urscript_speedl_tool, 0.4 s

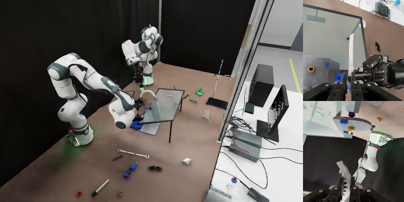R -85 797 1097, 31 11 95, -92 29 27, 14. L -78 701 1142, 32 83 -46, -35 -35 -87, 8. Camera 1122, 0 60 80, 100 0 0

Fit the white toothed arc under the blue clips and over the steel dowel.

speedl(in_tool([0.000, 0.000, 0.000, -0.01, 0.02, -0.01]), a=5) # right
rq_move(140) # right
speedl(in_tool([0.000, 0.000, 0.000, 0.00, 0.00, 0.00]), a=5) # left
rq_move(255) # left
